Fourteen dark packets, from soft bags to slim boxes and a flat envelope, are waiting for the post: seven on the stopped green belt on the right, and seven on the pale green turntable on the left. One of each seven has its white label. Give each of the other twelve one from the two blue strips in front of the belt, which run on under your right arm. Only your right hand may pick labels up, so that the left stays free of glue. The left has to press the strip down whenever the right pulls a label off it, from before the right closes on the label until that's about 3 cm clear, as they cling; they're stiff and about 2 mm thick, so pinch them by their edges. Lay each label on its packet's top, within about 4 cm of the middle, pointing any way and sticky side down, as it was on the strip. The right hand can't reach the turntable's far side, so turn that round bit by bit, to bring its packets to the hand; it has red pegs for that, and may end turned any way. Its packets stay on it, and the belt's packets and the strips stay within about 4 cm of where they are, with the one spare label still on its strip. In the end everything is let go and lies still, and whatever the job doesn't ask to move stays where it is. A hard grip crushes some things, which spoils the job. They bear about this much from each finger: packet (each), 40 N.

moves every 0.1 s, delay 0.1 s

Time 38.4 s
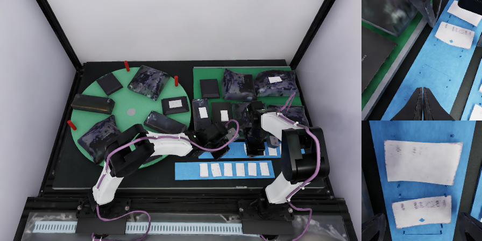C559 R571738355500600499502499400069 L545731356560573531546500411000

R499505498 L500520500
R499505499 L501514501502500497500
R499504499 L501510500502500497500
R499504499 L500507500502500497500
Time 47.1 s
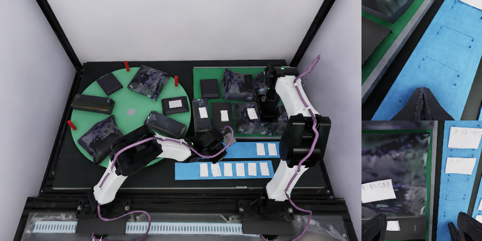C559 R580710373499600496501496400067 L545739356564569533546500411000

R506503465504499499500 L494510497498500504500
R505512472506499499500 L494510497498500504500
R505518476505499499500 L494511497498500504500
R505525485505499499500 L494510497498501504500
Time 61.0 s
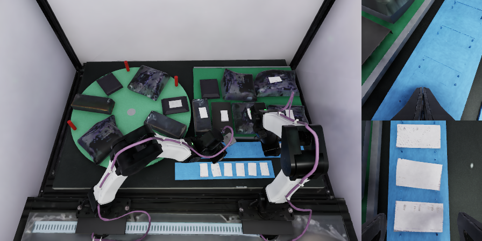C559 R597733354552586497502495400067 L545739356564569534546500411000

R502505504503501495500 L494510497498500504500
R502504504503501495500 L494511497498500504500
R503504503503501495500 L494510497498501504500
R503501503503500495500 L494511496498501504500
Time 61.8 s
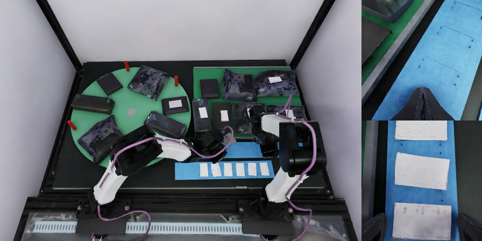C559 R597738355552586498501497400067 L545739356564569534546500411000

R502495501501500495500 L494511496498500504500
R502495501501501495500 L494510496498501504500
R502496500501501497500 L494510497498501504500
R502497500 L494510496498501504500
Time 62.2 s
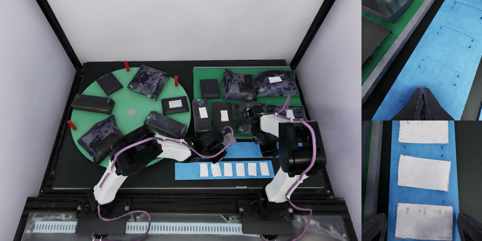C559 R597737356555584499502498400067 L545739356564569534546500411000

R501499499 L494511496498500504500
L494511496498500504500
L494511496498500504500
L494510497498500504500
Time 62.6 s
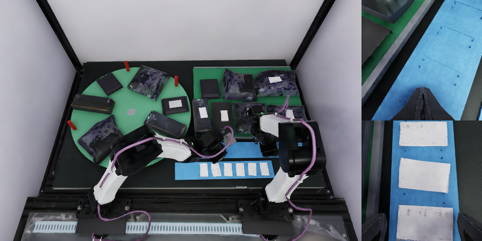C559 R598737356556583500501499400067 L545739356564569534546500411000

R499501498 L494510497498501504500
R497502497 L494511496498501504500
R497503497 L494510496498501504500
R498504497 L494510496498500504500
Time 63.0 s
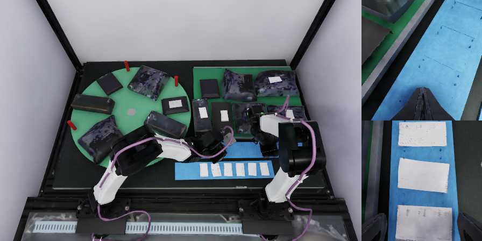C559 R598737356556583499501499400067 L545739356564569534546500411000

R498505497 L494510496498500504500
R499506497 L494510497498500504500
R498506498 L494511497498501504500
R498507499 L494511496498501504500
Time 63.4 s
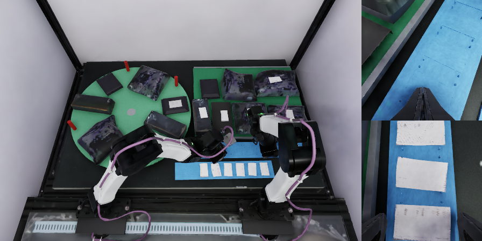C559 R598737355556583499501498400067 L545739356564569534546500411000

R498507500 L494510496498500504500
R498508501 L494510496498500504500
R498507501 L494510497498500504500
R498507502 L494510497498501504500
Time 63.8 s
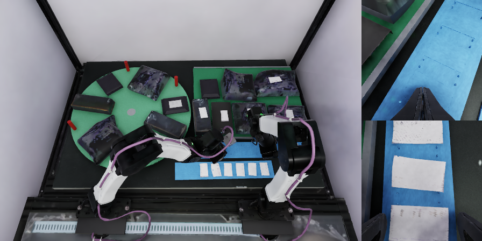C559 R598739354556583498500497400067 L545739356564569534546500411000

R498505502 L494510497498501504500
R498505502 L494510496498501504500
R498505502 L494510496498500504500
R498505502 L494511496498500504500
R498505501 L494510496498500504500
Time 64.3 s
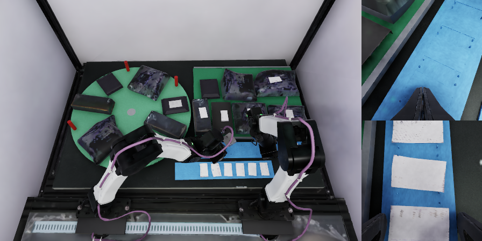C559 R598739354556583498501497400067 L545739356564569534546500411000

R498504501 L494510496498501504500
R498504501 L494510497498501504500
R498504501 L494510496498501504500
R498504501 L494510496498500504500
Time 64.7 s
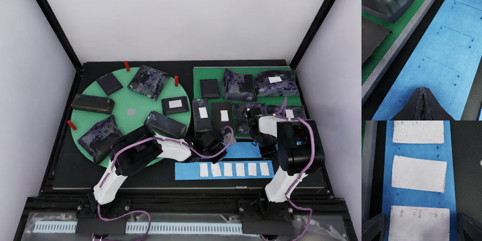C559 R598739354557582499501498400067 L545739356564569534546500411000

R498504501 L494511496498500504500
R498504501 L494511496498500504500
R498504500 L494510497498501504500
R498504500 L494510496498501504500
R498504500 L494510496498501504500
R498504500500499502485 L494511496498500504500
R498504500500499502485 L494511496498500504500
R498503499499499502490 L494510497498500504500
R498503496498500502495 L494510497498501504500
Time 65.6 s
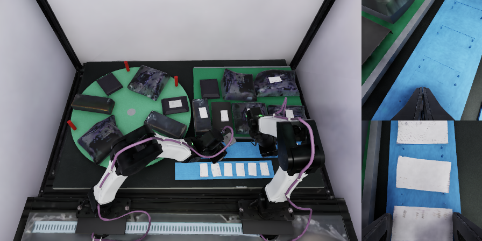C559 R598739356557582500501500400056 L545739356564569534546500411000

R498503496498500502495 L494511496498501504500
R498503496498500502495 L494510496498500504500
R500501498498499502506 L494510496498500504500
R503499499498499502500 L494511496498500504500
R502496499498499502500 L494511496498501504500
R501493500498499502500 L494510496498501504500
R501479499 L494510496498501504500
R500465500 L494510496498500504500
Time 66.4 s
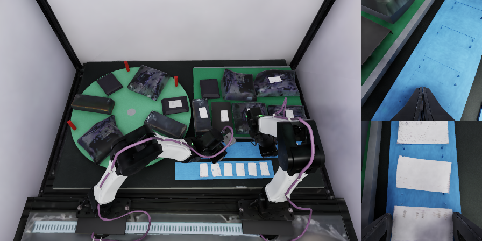C559 R598739356557582500502499400057 L545739356564569534546500411000

R500466500 L494511496498500504500
R501468501 L494511496498500504500
R503477500 L494510496498501504500
R503484499 L494510496498501504500
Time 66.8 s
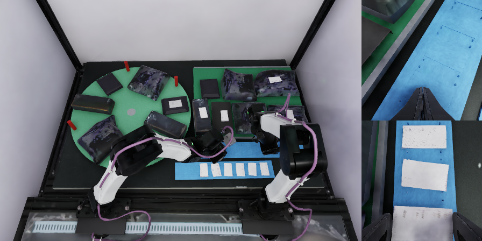C559 R597735356555583500502499400057 L545739356564569534546500411000

R503484501 L494510497498501504500
R503484502 L494510496498500504500
R503485503 L494511496498500504500
R503488503 L494510496498500504500
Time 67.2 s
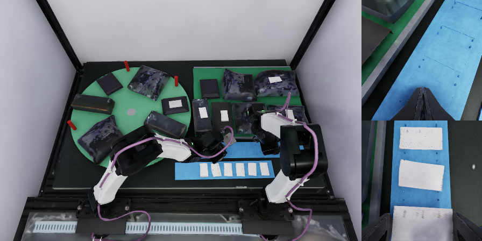C559 R597733355555584498502497400057 L545739356564569534546500411000

R503494501 L494510496498501504500
R503498499 L494510496498501504500
R502500499 L494511496498501504500
R502500500 L494510496498500504500
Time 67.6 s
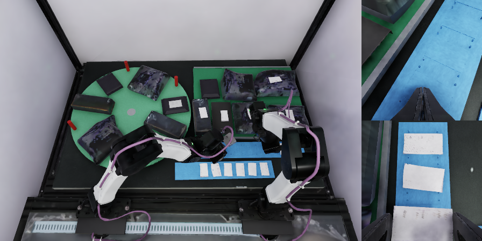C559 R597730356555584500502498400057 L545739356564569534546500411000

L494510496498500504500
L494511496498500504500
L494510497498501504500
L494510496498501504500
R500478506501497499500 L494510496498501504500
R498457511500494499500 L494510496498500504500
R491445529501487500500 L494511496498500504500
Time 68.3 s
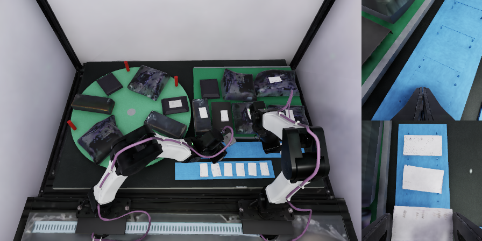C559 R598730356555583499503498400057 L545739356564569534546500411000

R486443542500481499500 L494511496498500504500
R482465543497479499500 L494510496498501504500
R480485540494478499500 L494510496498501504500
R480502538492479499500 L494510496498501504500
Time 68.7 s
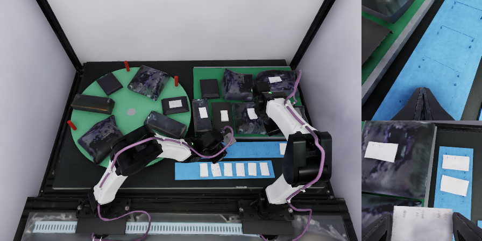C559 R595711370555583514516505402057 L545739356564569534546500411000

R483507529493483499500 L494510496498500504500
R482505535496483500500 L494510496498500504500
R480504540498483500500 L494511496498500504500
R477503550500481501500 L494510496498501504500
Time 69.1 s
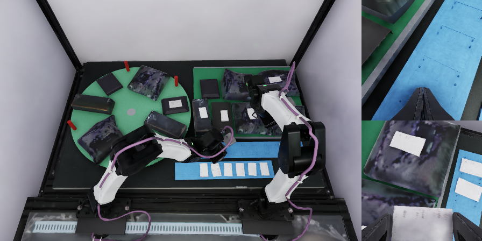C559 R593711378554582516531497405057 L545739356564569534546500411000

R479505541501485502500 L494510496498501504500
R478506541501484502500 L494510496498501504500
R476506543501483503500 L494511496498500504500
R473505551501481503500 L494510496498500504500
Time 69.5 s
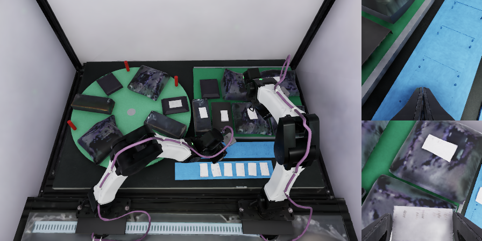C559 R590711387553582521542496409057 L545739356564569534546500411000

R470507555501480504500 L494510496498500504500
R469507555501479504500 L494511496498501504500
R470507551501480505500 L494510496498501504500
R469507551501479505500 L494510496498501504500
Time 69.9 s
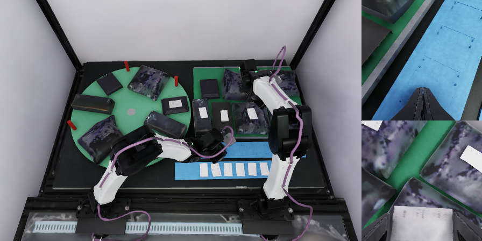C559 R586711403550582529556495418057 L545739356564569534546500411000

R468507552501479505500 L494510496498500504500
R469507548501480504500 L494511496498500504500
R468509549501480504500 L494510496498500504500
R467511549501479504500 L494510496498501504500
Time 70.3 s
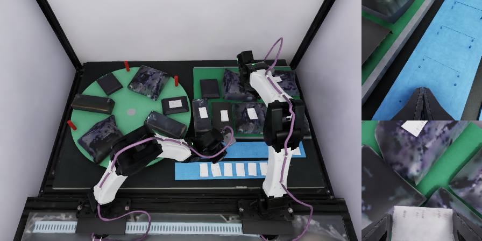C559 R582711415545582536568495427057 L545739356564569534546500411000

R466511553501478505500 L494510496498501504500
R469511543501482505500 L494511496498501504500
R469515542501482505500 L494511496498500504500
R469520541501483505500 L494510496498500504500
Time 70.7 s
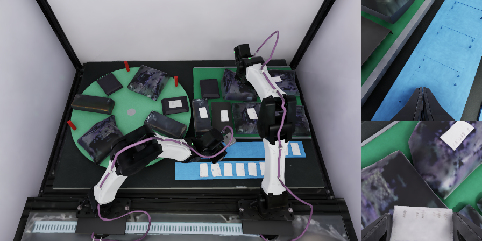C559 R578713428538582542578495438057 L545739356564569534546500411000

R469522543501483505500 L494510496498500504500
R473528531500486505500 L494510496498501504500
R477531517498490504500 L494511496498501504500
R480528508499493504500 L494510496498501504500
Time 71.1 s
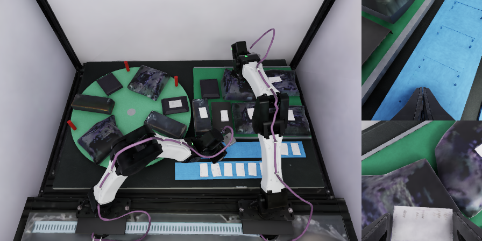C559 R574718438533583545584495447057 L545739356564569534546500411000

R481524508500494505500 L494510496498500504500
R481521508501495505500 L494511496498500504500
R481518508501495505500 L494510497498500504500
R482516508501496505500 L494511496498501504500
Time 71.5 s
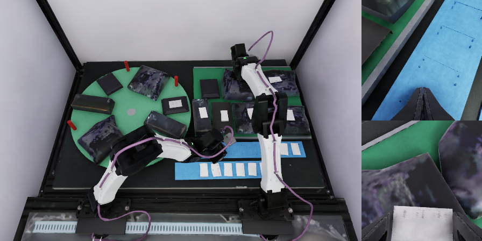C559 R574721438533583544585494448057 L545739356564569534546500411000

R482515508501496505500 L494511496498501504500
R482515507501496505500 L494510496498501504500
R482514507501496505500 L494510496498500504500
R484511507502496504500 L494511496498500504500
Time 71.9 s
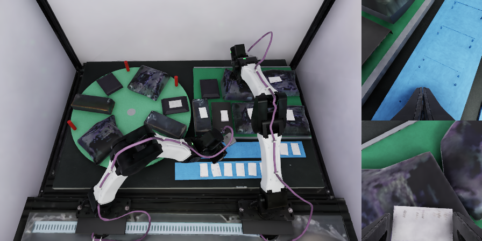C559 R574722438532584544586494449057 L545739356564569534546500411000

R487508504501497503500 L494511496498500504500
R493504502501498502518 L494510496498501504500
R498501501501500501518 L494510496498501504500
R502500500500500500514 L494510496498501504500
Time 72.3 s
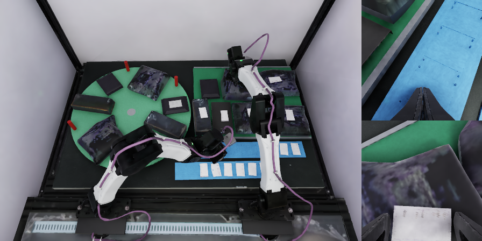C559 R569725440527584546588498452067 L545739356564569534546500411000

R503498500 L494511496498500504500
R503497500 L494510496498500504500
R503498500 L494511496498500504500
R502473500502501500500 L494510496498501504500
R501449500505501500500 L494511496498501504500
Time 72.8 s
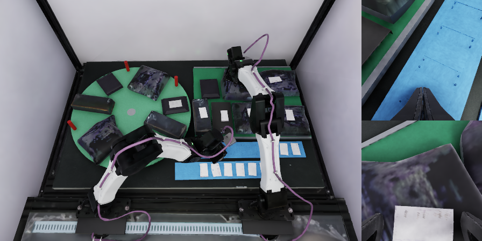C559 R569725440527584546588498452073 L545739356564569534546500411000

R509438484505505500494 L494510496498501504500
R517436467505509500494 L494510496498500504500
R524449451502513499494 L494511496498500504500
R526456448503516499500 L494511496498500504500
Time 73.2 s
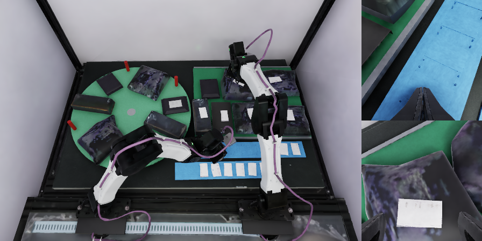C559 R570716436527584547587499451068 L545739356564569534546500411000

R529467452504519499500 L494510496498501504500
R525480466503516498500 L494510496498501504500
R527485467503517498500 L494510496498501504500
R530484466504518498500 L494511496498500504500
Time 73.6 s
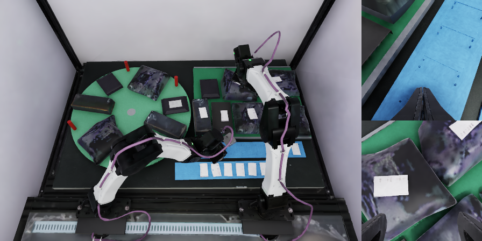C559 R573710423531584544582499443067 L545739356564569534546500411000

R529483464504517498500 L494510496498500504500
R531477463506519498500 L494510496498500504500
R531475463507519498500 L494510496498501504500
R530480463506519498500 L494510497498501504500
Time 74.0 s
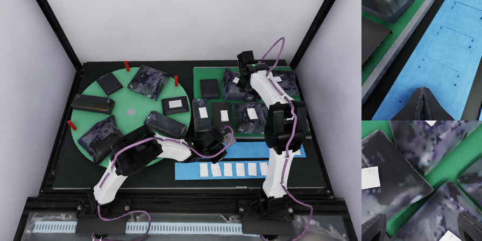C559 R579710412537585538574497433067 L545739356564569534546500411000

R531482460505519498500 L494510496498501504500
R531483459504520497500 L494511496498500504500
R530485457503520497500 L494510496498500504500
R531485454503520497500 L494510496498500504500
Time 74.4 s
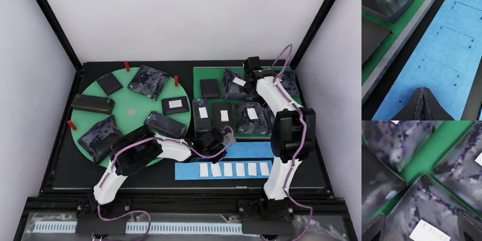C559 R585709402542585533564499424067 L545739356564569534546500411000

R532487451502520497500 L494510496498501504500
R533488449501520497500 L494511496498501504500
R533488448501521497500 L494511496498501504500
R532489448501521497500 L494511496498500504500
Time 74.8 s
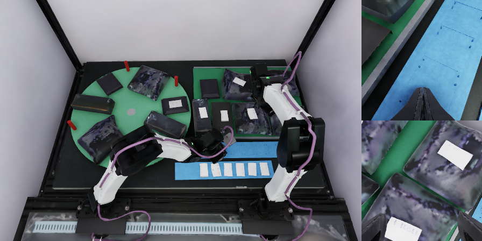C559 R591707390546585528552499415067 L545739356564569534546500411000

R531490446500521497500 L494510496498500504500
R525491458500516496500 L494510496498500504500
R525493457500516496500 L494510496498501504500
R525497455499517496500 L494511496498501504500
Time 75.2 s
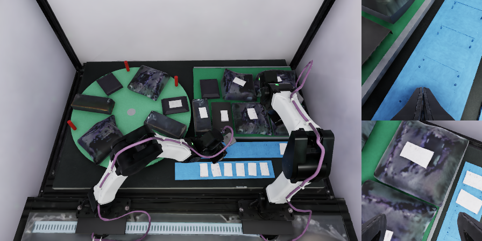C559 R598706378549585521540500408067 L545739356564569534546500411000

R528500447498520496500 L494511496498501504500
R524497458499517496500 L494510496498500504500
R521506462499516496500 L494511496498500504500
R519516465499516496500 L494510496498500504500
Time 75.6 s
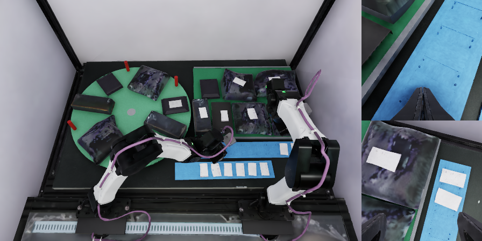C559 R603708368551585514528499404067 L545739356564569534546500411000

R521527462499518497500 L494510496498501504500
R519532470501518496500 L494510496498501504500
R516533481503517496500 L494510496498501504500
R513532489504515495500 L494511496498500504500
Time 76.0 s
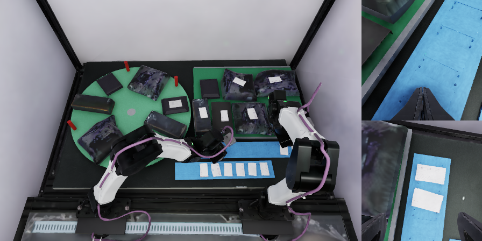C559 R606718358551586503515495401067 L545739356564569534546500411000

R512525493503512495500 L494511496498500504500
R511524494502510495500 L494510496498500504500
R511519496502507495500 L494510496498501504500
R510518496502506495500 L494510496498501504500
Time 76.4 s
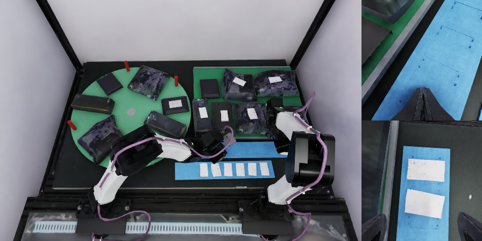C559 R607728357551586501507497400067 L545739356564569534546500411000

R510516495501505495500 L494511496498501504500
R510513494501505495500 L494511496498500504500
R509510495500505495500 L494510496498500504500
R509508494500504495500 L494511496498500504500
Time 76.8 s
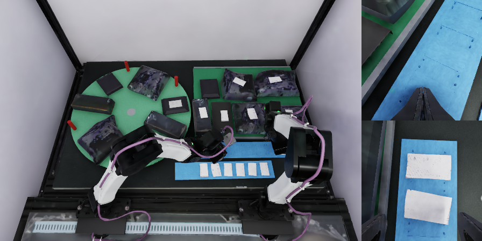C559 R607733357552586502506498400067 L545739356564569534546500411000

R509508493499504495500 L494510496498501504500
R509507492499504495500 L494510496498501504500
R509507492499504495500 L494510496498501504500
R509505491499504495500 L494510496498500504500
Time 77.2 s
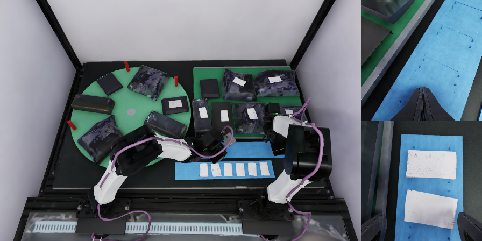C559 R607736357552586502506499400067 L545739356564569534546500411000

R509502491498504495500 L494510496498500504500
R509500491498504495500 L494510496498500504500
R509498491498504495500 L494510496498501504500
R508498491498504496500 L494511496498501504500
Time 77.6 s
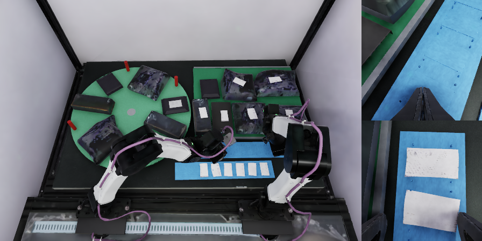C559 R607738357552585502506499400067 L545739356564569534546500411000

R508497491498504496500 L494510496498501504500
R507498491498504496500 L494511496498500504500
R505499492498503497500 L494510496498500504500
R503500493 L494510496498500504500
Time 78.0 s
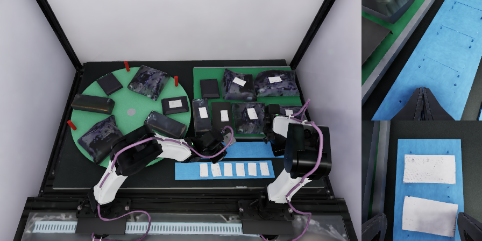C559 R609737357555584502503500400067 L545739356564569534546500411000

R501501495 L494510496498501504500
R500501496 L494510496498501504500
L494510496498501504500
L494510496498500504500
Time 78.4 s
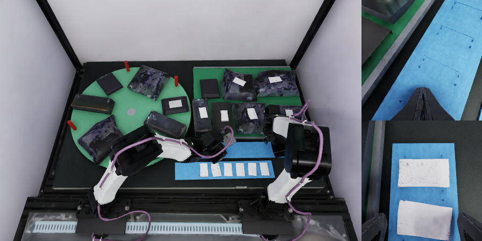C559 R610737356556583500502499400067 L545739356564569534546500411000

L494510496498500504500
L494511496498500504500
L494511496498501504500
R500501500 L494510496498501504500
R501502499 L494510496498501504500
R501503500 L494510496498500504500
R501503501 L494511496498500504500
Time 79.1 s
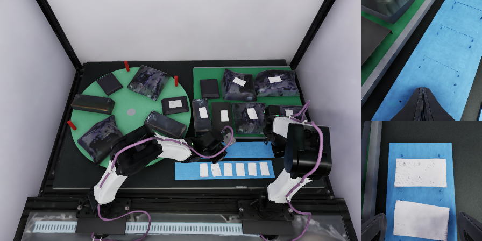C559 R610737355556583499502498400067 L545739356564569534546500411000

R500503503 L494510496498500504500
R500504503 L494510496498501504500
R500504503 L494510496498501504500
R500504504 L494510496498501504500
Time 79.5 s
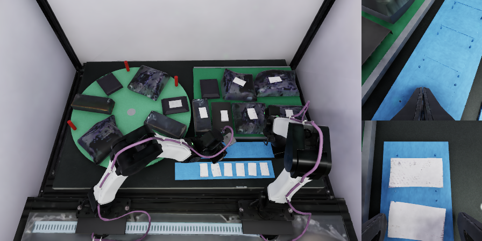C559 R610738354556583498501497400067 L545739356564569534546500411000

R500505504 L494511496498500504500
R500506504 L494511496498500504500
R500506504 L494511496498500504500
R500505503 L494510496498501504500
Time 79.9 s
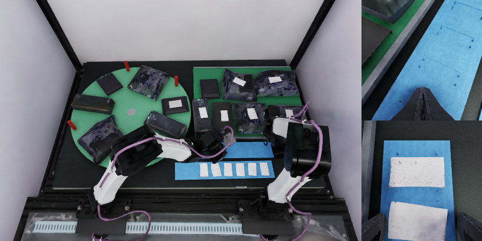C559 R610739354556583498501497400067 L545739356564569534546500411000

R499505503 L494510496498501504500
R499505503 L494510496498501504500
R499505503 L494510496498500504500
R499504503 L494511496498500504500
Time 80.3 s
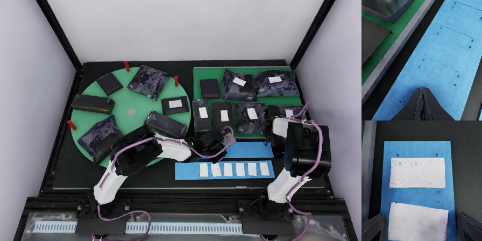C559 R610739354556583498501497400067 L545739356564569534546500411000

R499504502 L494510496498500504500
R498504502 L494510496498501504500
R498504502 L494511496498501504500
R498504502 L494510496498501504500
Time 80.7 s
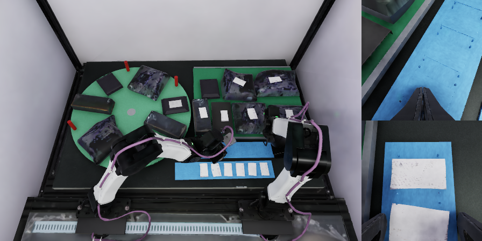C559 R610739354557582499501498400067 L545739356564569534546500411000

R498504501 L494511496498500504500
R498504501 L494511496498500504500
R498504501 L494510496498500504500
R498504501 L494510496498501504500
R498504501 L494511496498501504500
R498504501500500502485 L494511496498501504500
R498504501500500502485 L494511496498500504500
R497504499499500502490 L494511496498500504500
